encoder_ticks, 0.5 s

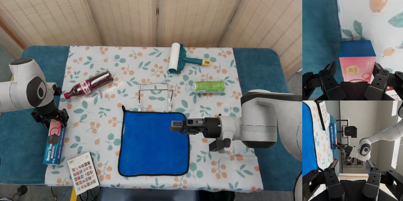R joints -18 19 3 -143 76 87 63, 401 -96 183, 2 100 0, 0 0 100, 55. L joints 17 28 1 -120 8 123 -34, 441 418 31, -42 -2 -91, 3 -100 0, 69. Camera 215 -20 853, 39 1 -92, 1 -100 -1
1842,2270,2083,427,2918,3035,2760,55,2245,2364,2055,681,2135,3453,1661,69

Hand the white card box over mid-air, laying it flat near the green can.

1843,2270,2083,426,2918,3035,2760,55,2269,2224,2047,637,2088,3364,1701,55
